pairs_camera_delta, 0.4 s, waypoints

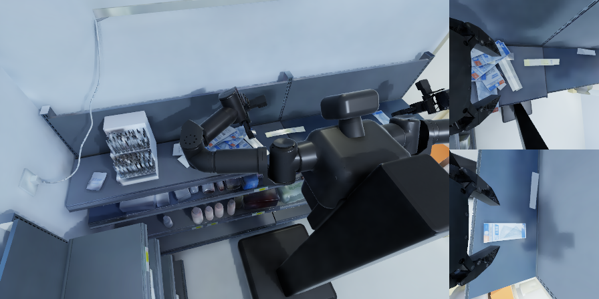R 993 -198 1313, -14 16 98, 96 -22 17, 103. L 140 -92 1198, 38 50 78, 14 80 -58, 102. Camera 1027, 0 -60 -80

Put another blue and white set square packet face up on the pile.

L: position x=-18 y=+15 z=-11 rotation rx=-0.3 ry=-1.2 rz=+1.6 grip=+1
